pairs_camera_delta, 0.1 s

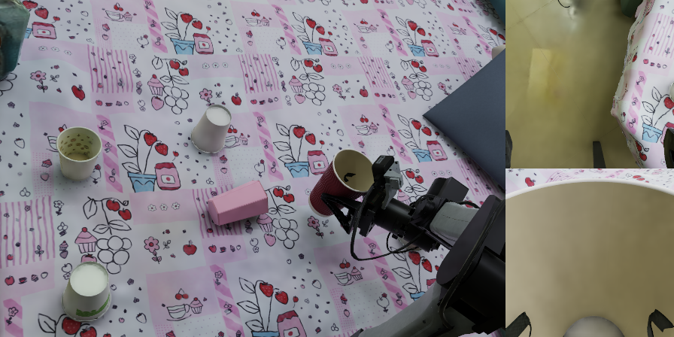R 158 35 968, -82 -44 37, 57 -52 63, 74. L -332 141 435, -53 9 84, 79 -32 53, 98. Camera 846, 33 -52 -79

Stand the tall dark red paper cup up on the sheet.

R: position x=+0 y=+1 z=+0 rotation rx=-1.7 ry=+0.9 rz=-0.3 grip=-1 | L: position x=+0 y=+0 z=+0
